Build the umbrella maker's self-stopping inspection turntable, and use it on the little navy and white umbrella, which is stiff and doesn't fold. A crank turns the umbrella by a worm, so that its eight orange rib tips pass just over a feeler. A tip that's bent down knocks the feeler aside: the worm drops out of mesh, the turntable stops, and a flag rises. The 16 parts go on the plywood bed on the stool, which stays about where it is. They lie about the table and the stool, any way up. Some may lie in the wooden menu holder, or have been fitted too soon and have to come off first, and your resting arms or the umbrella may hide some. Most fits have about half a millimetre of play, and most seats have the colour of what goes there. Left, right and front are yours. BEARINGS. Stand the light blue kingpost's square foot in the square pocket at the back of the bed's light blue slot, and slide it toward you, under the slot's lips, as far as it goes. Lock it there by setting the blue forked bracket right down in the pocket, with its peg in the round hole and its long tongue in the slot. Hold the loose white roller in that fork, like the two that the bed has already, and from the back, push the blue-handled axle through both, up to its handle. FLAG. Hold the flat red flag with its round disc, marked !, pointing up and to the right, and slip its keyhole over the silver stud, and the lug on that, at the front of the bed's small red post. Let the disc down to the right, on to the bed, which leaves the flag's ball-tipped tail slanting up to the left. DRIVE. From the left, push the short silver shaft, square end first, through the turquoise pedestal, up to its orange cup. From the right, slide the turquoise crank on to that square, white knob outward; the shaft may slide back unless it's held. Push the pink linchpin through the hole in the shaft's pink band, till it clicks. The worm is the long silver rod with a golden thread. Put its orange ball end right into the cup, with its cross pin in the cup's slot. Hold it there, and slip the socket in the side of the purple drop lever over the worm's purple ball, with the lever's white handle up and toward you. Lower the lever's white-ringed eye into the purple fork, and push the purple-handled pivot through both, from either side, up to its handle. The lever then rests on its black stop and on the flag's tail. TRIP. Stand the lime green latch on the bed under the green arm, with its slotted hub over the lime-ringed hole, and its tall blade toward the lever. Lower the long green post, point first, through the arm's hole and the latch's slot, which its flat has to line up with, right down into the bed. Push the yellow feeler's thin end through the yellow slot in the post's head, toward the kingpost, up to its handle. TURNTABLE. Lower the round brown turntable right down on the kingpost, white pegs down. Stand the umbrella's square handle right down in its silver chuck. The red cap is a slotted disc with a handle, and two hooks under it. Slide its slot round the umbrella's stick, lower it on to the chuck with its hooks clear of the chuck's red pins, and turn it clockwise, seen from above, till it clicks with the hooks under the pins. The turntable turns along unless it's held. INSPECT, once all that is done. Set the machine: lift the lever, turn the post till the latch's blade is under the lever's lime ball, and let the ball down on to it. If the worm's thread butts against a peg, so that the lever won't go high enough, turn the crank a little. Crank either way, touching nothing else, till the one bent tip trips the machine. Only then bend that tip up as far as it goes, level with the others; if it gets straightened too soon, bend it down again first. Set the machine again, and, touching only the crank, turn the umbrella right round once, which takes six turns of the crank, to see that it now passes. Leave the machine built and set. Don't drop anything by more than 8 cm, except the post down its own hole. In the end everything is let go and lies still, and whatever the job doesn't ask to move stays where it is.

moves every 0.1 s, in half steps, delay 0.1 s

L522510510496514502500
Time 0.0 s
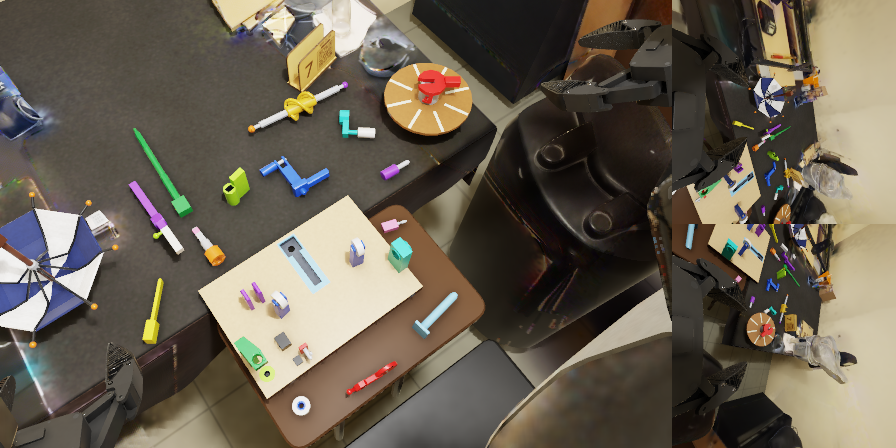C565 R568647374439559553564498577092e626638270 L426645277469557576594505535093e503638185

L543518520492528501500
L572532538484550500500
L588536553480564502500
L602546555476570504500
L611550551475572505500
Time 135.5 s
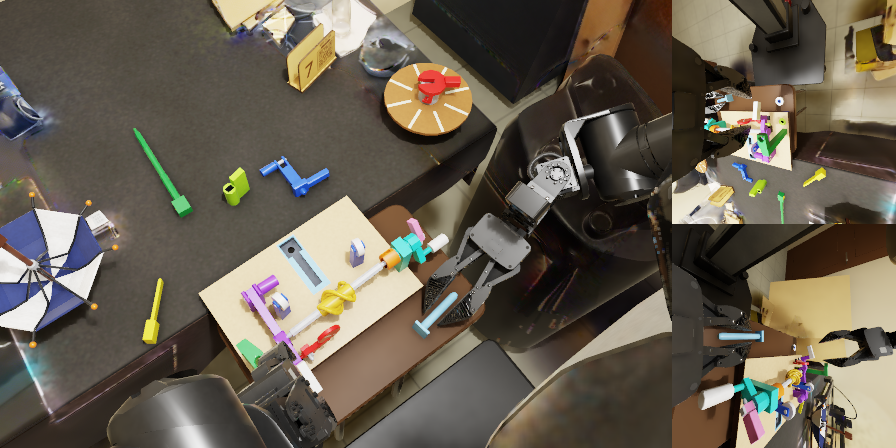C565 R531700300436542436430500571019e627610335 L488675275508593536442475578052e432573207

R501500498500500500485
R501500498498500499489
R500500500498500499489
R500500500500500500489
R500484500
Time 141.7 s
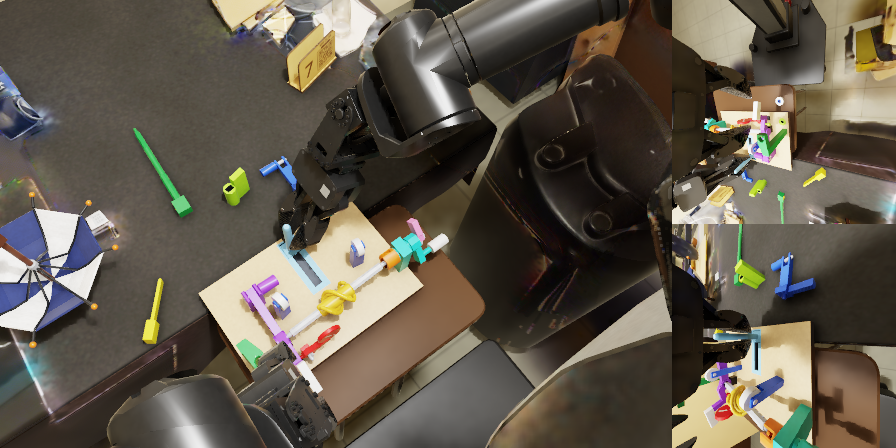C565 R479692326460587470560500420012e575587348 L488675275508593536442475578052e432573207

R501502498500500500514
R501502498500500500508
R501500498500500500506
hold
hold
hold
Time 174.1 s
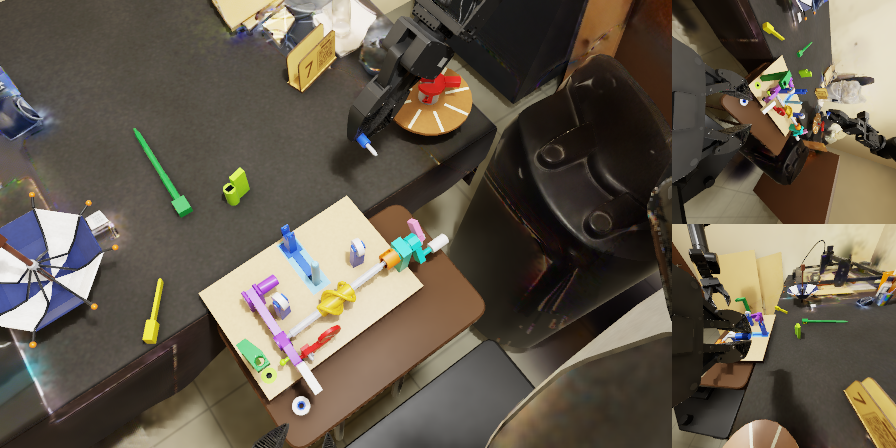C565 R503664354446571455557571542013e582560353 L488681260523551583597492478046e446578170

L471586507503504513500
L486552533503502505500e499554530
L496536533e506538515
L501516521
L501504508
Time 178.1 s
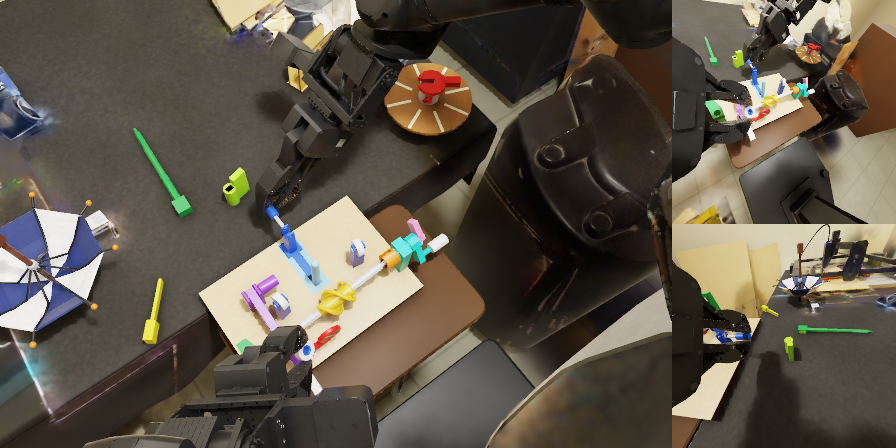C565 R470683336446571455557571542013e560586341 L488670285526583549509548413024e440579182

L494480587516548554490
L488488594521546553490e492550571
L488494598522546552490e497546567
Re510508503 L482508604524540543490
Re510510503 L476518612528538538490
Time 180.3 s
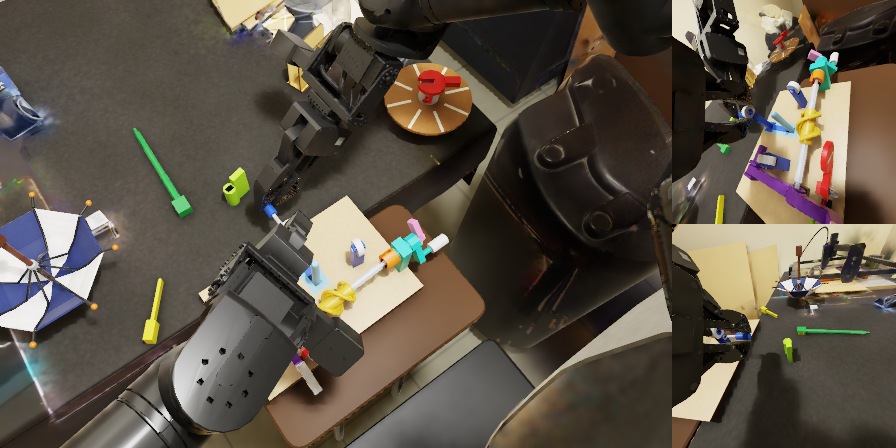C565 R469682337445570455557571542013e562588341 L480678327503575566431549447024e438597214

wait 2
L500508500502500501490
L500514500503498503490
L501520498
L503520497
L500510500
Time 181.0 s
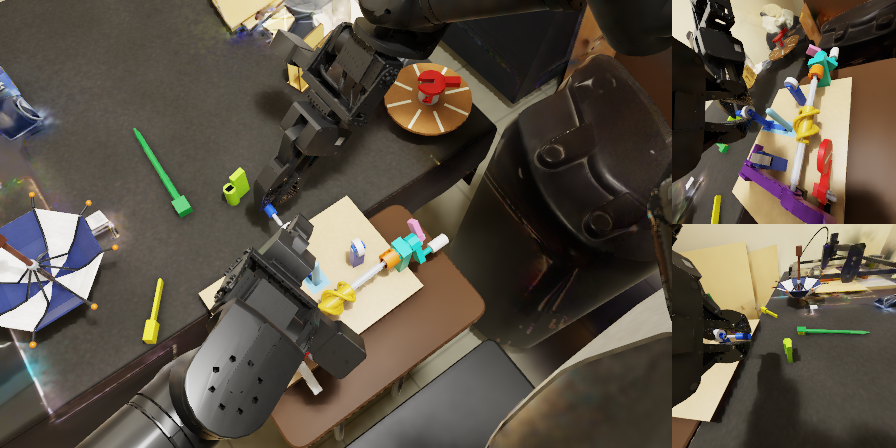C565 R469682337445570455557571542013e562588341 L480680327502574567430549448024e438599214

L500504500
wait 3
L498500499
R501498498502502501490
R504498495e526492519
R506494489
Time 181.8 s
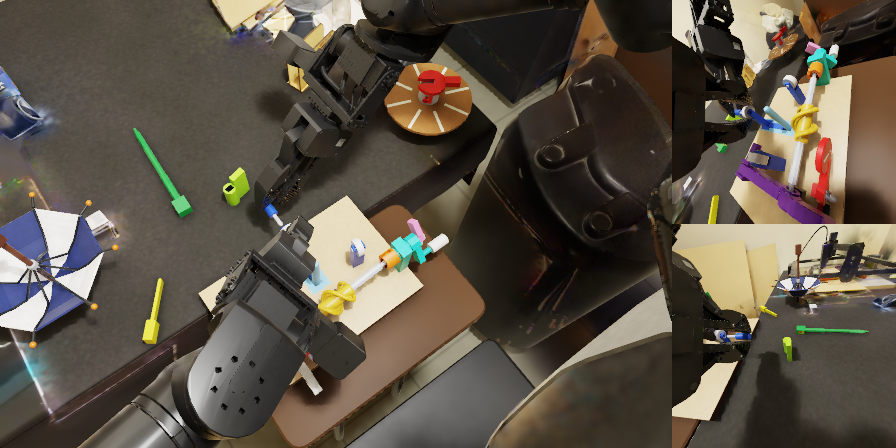C565 R470683337445571456557571542013e563587342 L480681327502574567431549448024e439599214

R502496494
R505498494
R504498495
R503498493
R501498496
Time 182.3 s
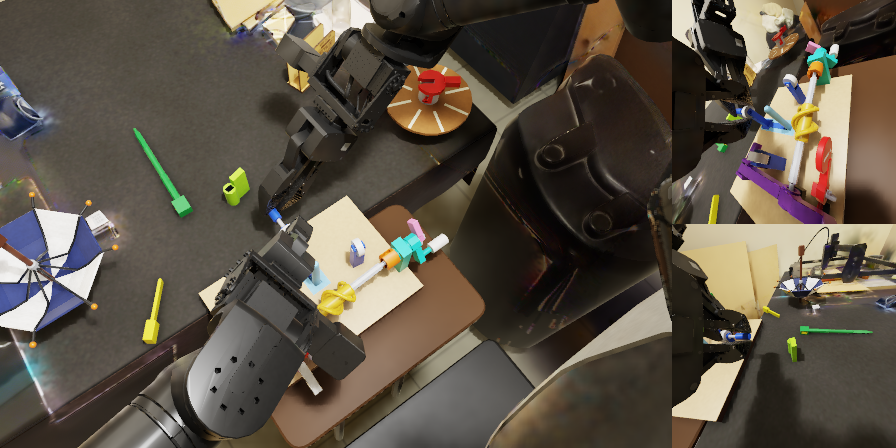C565 R471682335445570455557571542013e567586344 L480681327502574567431549448024e439599214

hold
hold
hold
R503498497
R506498492
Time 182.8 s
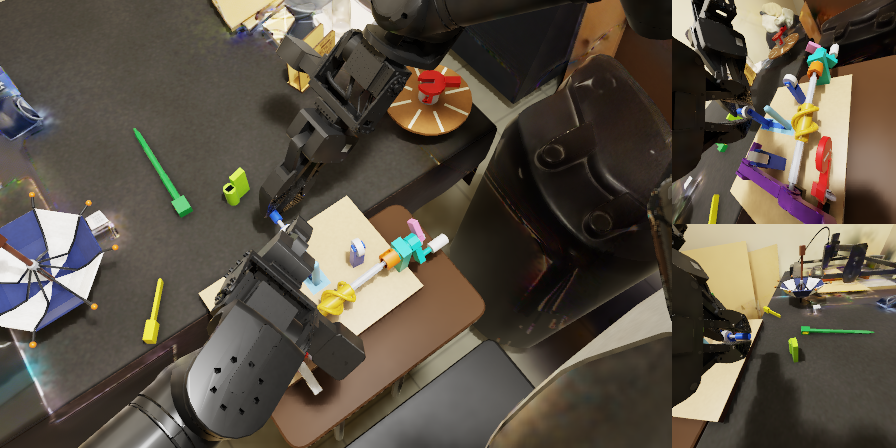C565 R472682334445570456557571542013e568586345 L480681327502574567431549447024e439599214

R509500486
R509500486
R509500486
R509500486
R506500489
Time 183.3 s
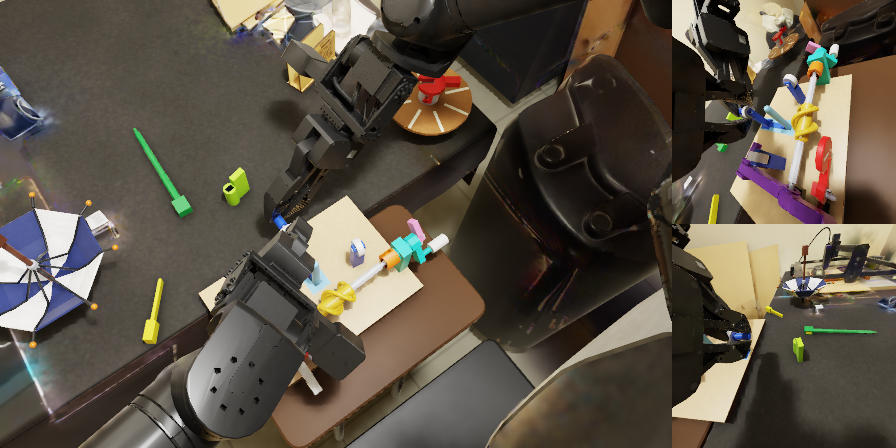C565 R473682332444570456557571542013e571585347 L480681327502574567431549448024e439599214

R503500493
R502500491
R502500491
R502500491
R501500493
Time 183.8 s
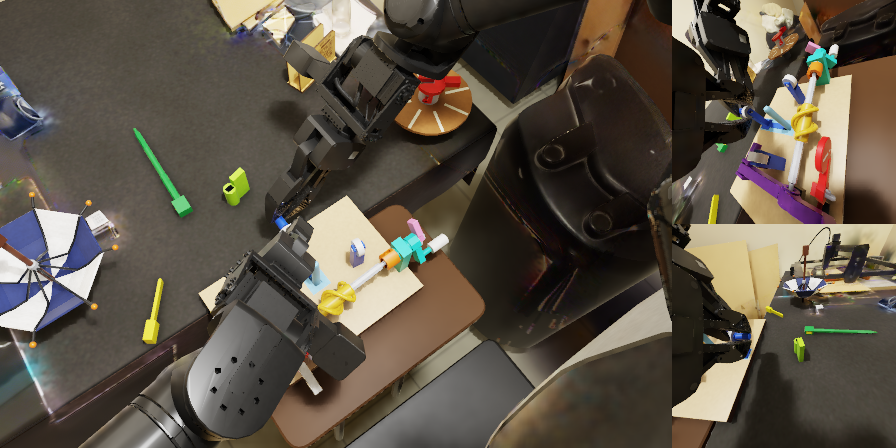C565 R474682332444570457557571542013e572585348 L480681327502574567431549448024e439599214

R502500494
R502500494
R502500494
R502500494
R502500494
R502500494
R502500494
R502500494
R502500494498498499514
R502500494498498499510
R501500496500498500508
R496502515
R497502513
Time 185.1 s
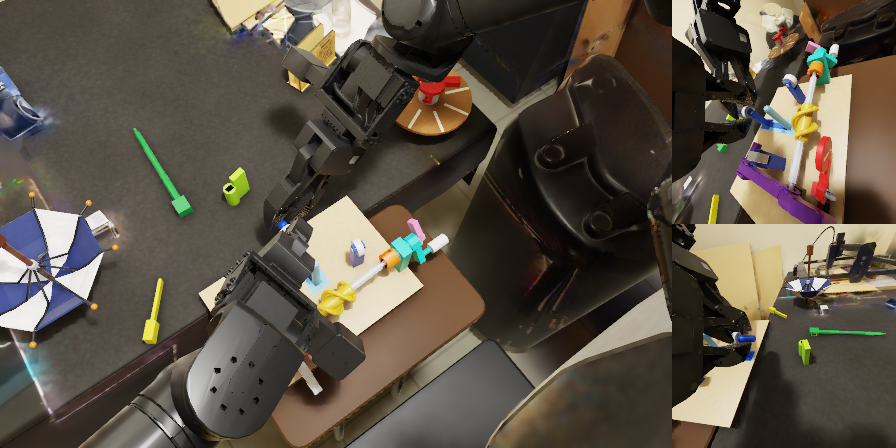C565 R474682329445570454556571542022e572585347 L480681327502574567431549448025e439599214

R498500509
R498500506
R511486512
R520472519
R524468525 L500500500502500501514
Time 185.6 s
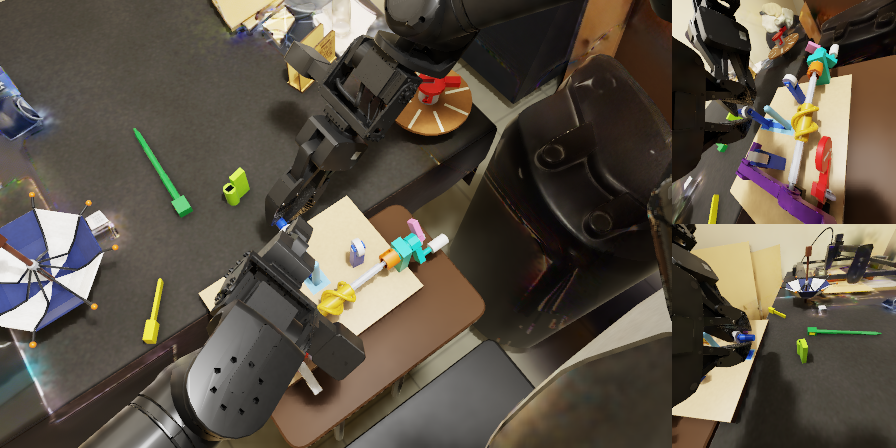C565 R475681331445570455556571542022e573584348 L480681327502574567431549448025e438599214

R520470519 L500500500502500501510
R512482510 L501484483501500498508
R503492505 L500466469
L481470482493482477500
L465478505488464457500
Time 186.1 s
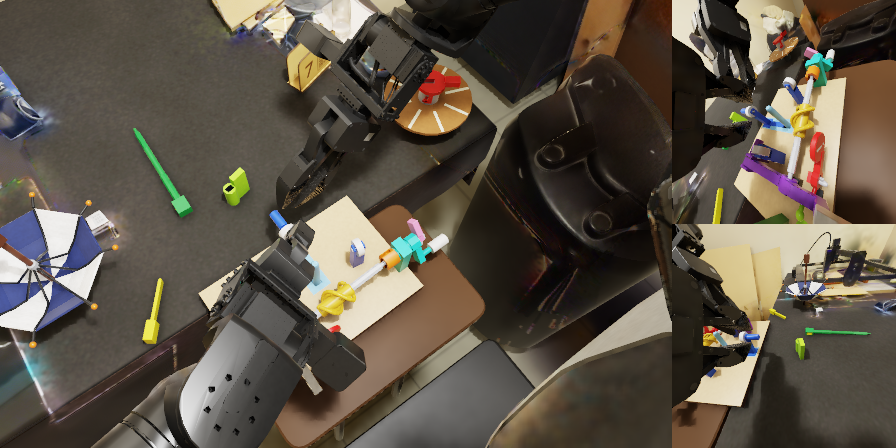C565 R479676335445570455556571542022e577580350 L480678323503575566434551445033e438597211

L451484532488456454500
L451498538487456453500
L453504542485456452508
L450504539484454453508
L449504541481452456506
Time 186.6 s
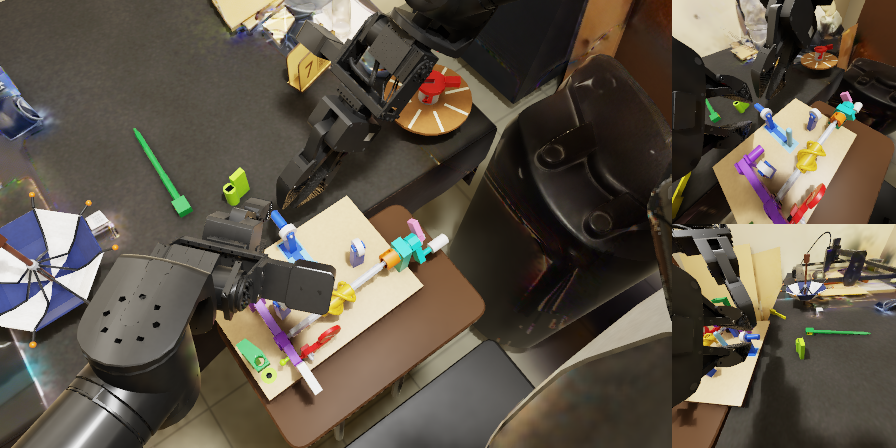C565 R479676335445570455556571542022e577580350 L470678329515581557487559420037e438597213

L452506541478452457500
L453506542477452458500e517530542
L452506541476452460500e519530546
L454506540474450459500
L453506539473450460500
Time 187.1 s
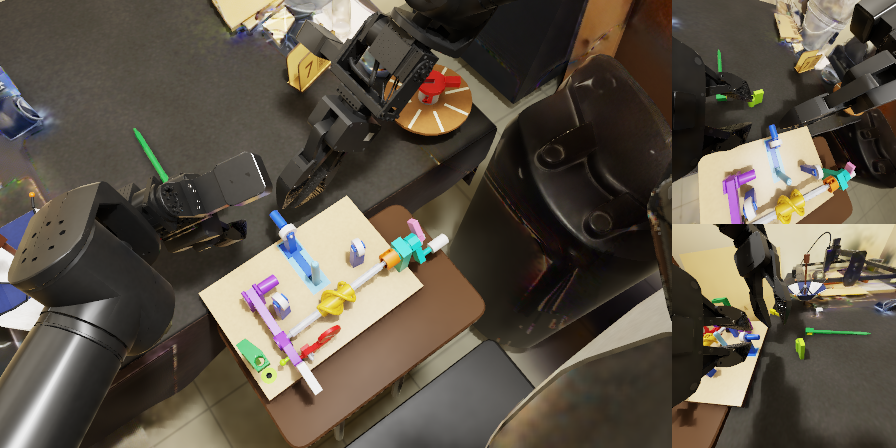C565 R479676335445570455556571542022e577580350 L460680337525585547543534416040e441602224

L456508542472450465500
L458512543472452467500
L480518538484470479500
L495528529493486492500
L503522513
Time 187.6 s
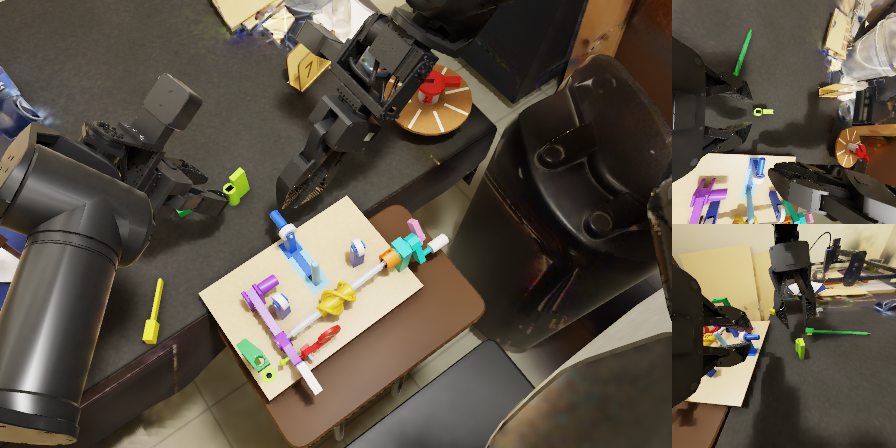C565 R479676335445570455556571542022e577580350 L452684346533586540575502434040e447604240

L502508504
hold
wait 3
L505520507499500502500
L511538514497498503500
L519544515
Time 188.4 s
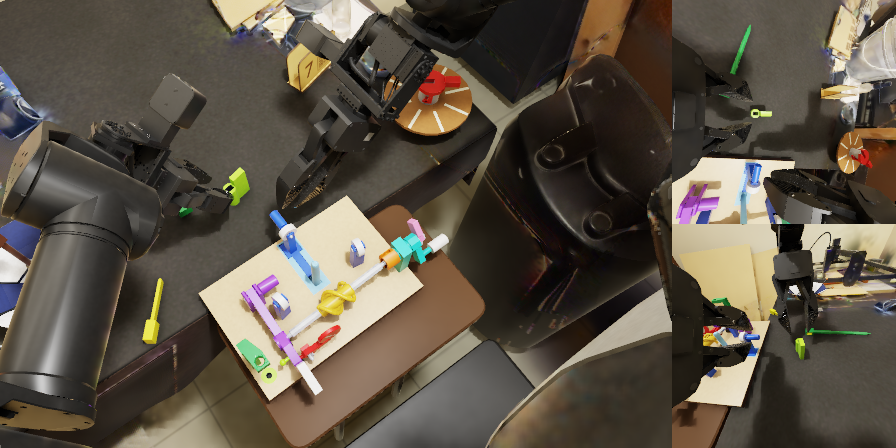C565 R479676335445570455556571542022e577580350 L453688348532586539576501435040e449605243

L517540514
L507524508498500499460
L503510503498500499460
L500502500500500500469
L500500500500502500482
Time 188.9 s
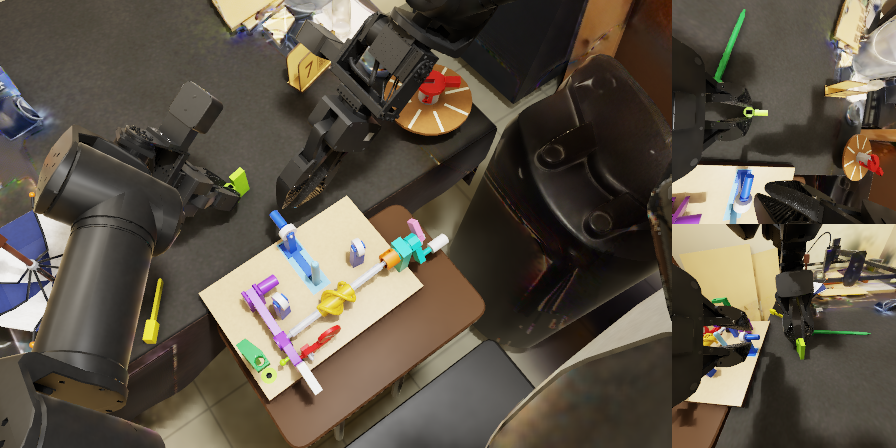C565 R479676335445570455556571542022e577580350 L455694350532587538576500435019e453608248

L500500500500502500482
L498500499500500500482
L500482500
L500466500
L497454503
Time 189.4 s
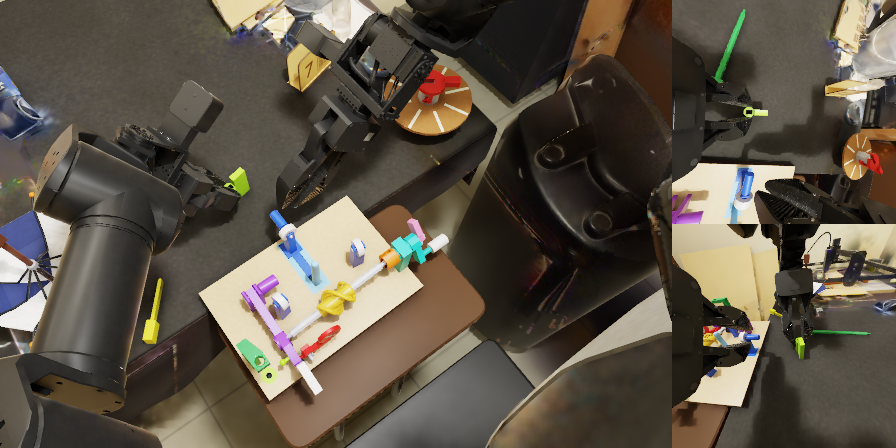C565 R479676335445570455556571542022e577580350 L455692350532587538576500435019e453607247

L497450503
L499468502
L500488503
hold
hold
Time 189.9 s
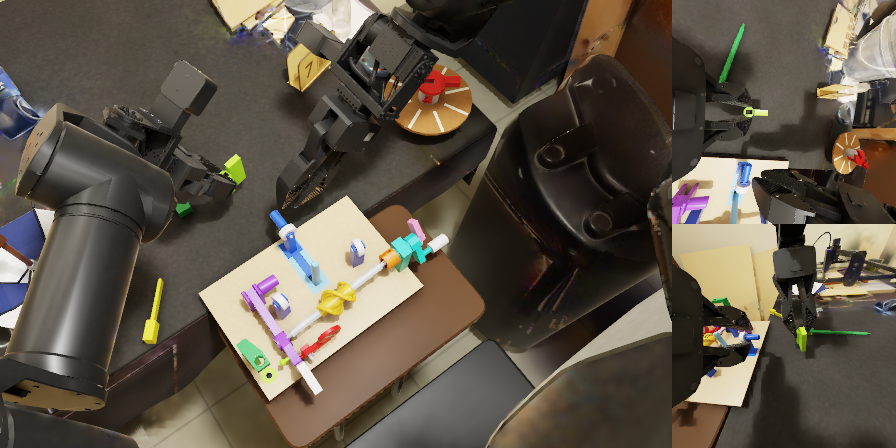C565 R479676335445570455556571542022e577580350 L455685350532587538576501435019e450605244

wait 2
L489488476
L478478454501498498490
L469482418508486493490
L473492393513480490490
L476506370512472492490
L483506368512468492490
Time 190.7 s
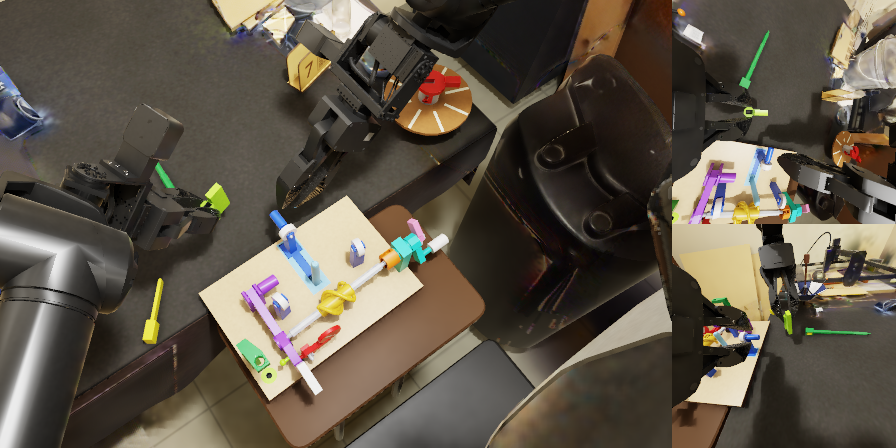C565 R479676335445570455556571542022e577580350 L450682333532582547583500444019e443605223

L489506365511466493490
L483504365507464498490e512468345
L491500364502466501490e513442364
L500496366499466502490
L517492367495470503490
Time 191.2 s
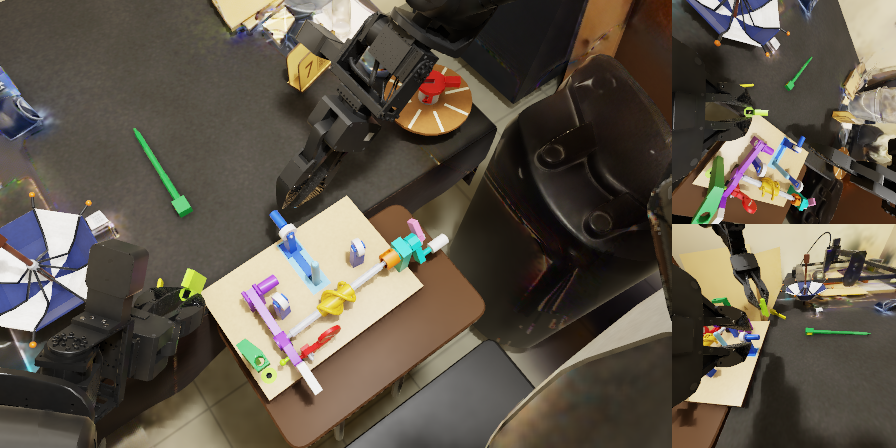C565 R479676335445570455556571542022e577580350 L447682301517577562596500474019e443596187

L533494367489474504490
L567498382483482502490
L590504392480486502490
L608512436484492497490
L614522471484498495490
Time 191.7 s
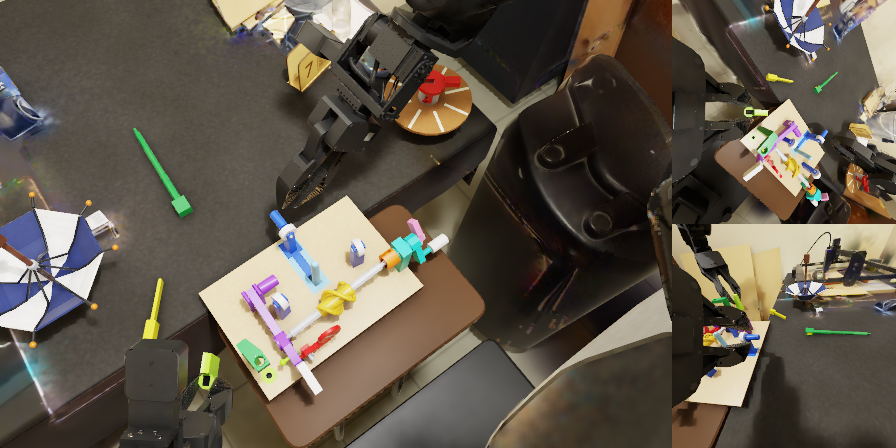C565 R479676335445570455556571542022e577580350 L459681274501583556600502495019e441571177

L586524521493500497490
L558522552
L519512556
L499506546e521568512
L491500526e513538506
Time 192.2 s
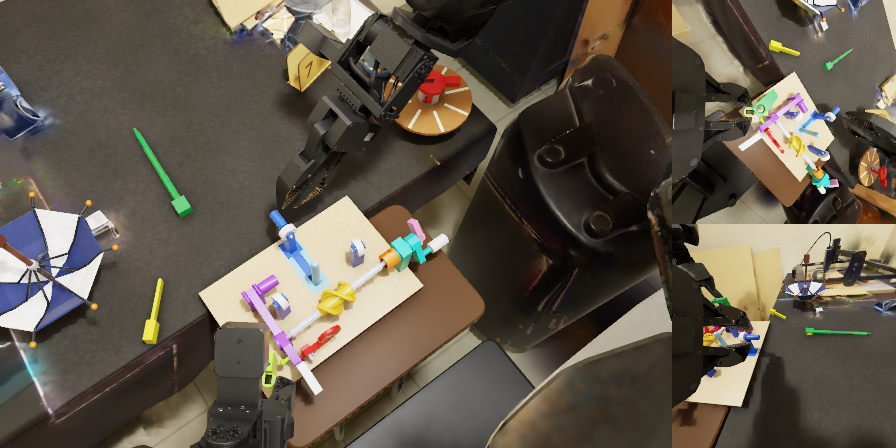C565 R479676335445570455556571542022e577580350 L475687278503586550600500495019e446592177

L496498512
hold
hold
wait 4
L500504500
L500508500
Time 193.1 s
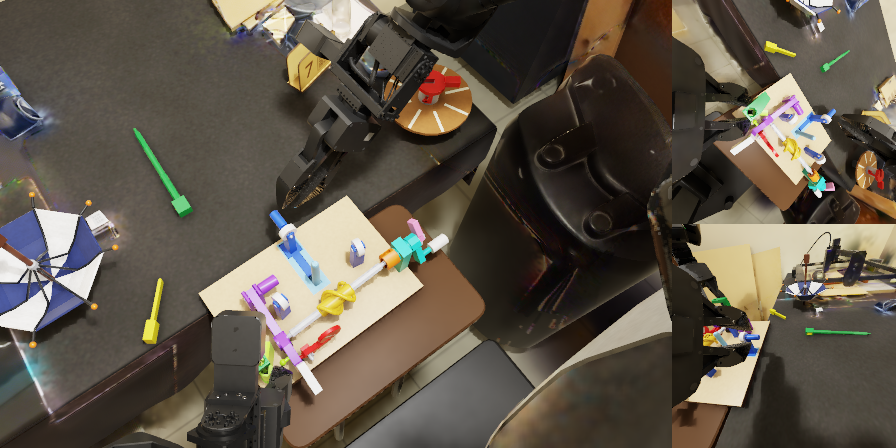C565 R479676335445570455556571542022e577580350 L474687280502586551600500495019e447597177

L501510498
L501510498
L503506500
hold
hold
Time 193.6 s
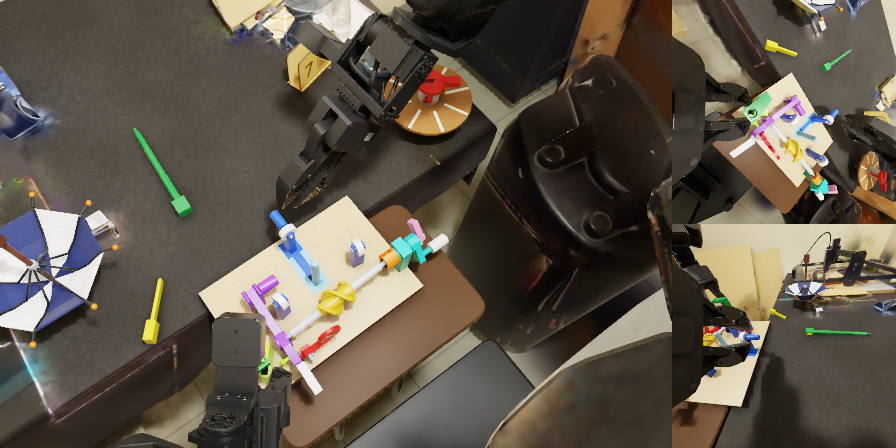C565 R479676335445570455556571542022e577580350 L474689280502586551600500495019e448597177

hold
hold
L500500500498500499514
L500500500498500499510
L499500502500500500508
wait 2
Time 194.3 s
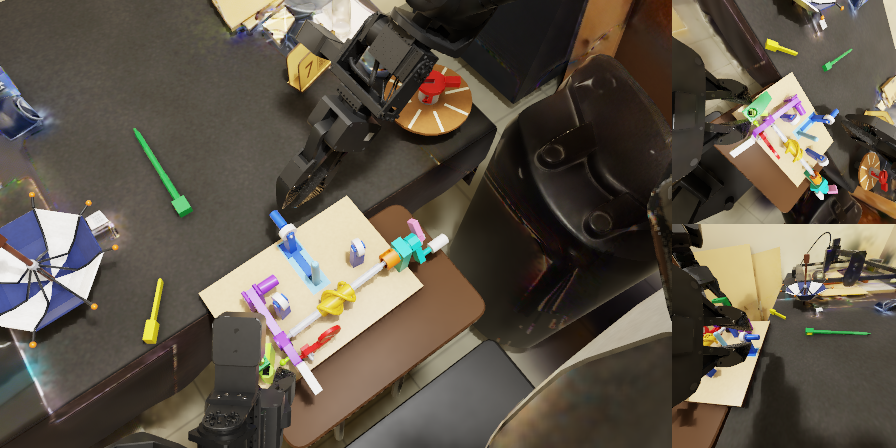C565 R479676335445570455556571542022e577580350 L474689280502586551600500495027e447597177

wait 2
L500482484
L500464469
L489460447503514518500
L484468431506528533500
L486488450507542536500
